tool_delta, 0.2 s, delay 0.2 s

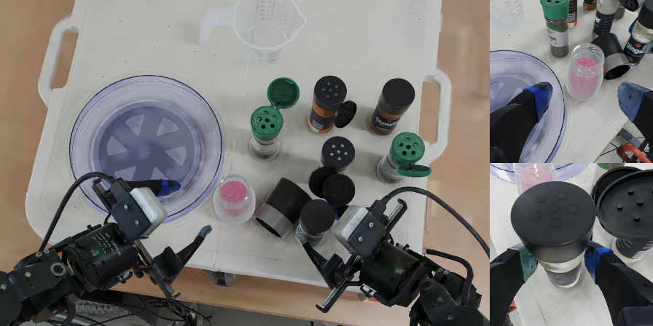R 85 853 185, -70 43 57, 63 1 77, 38. L -65 807 194, 74 41 54, 59 0 -81, 59. Camera 911, 0 96 30, 100 0 0

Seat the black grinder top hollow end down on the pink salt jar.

R502501498500500500462 L500500500500500500501
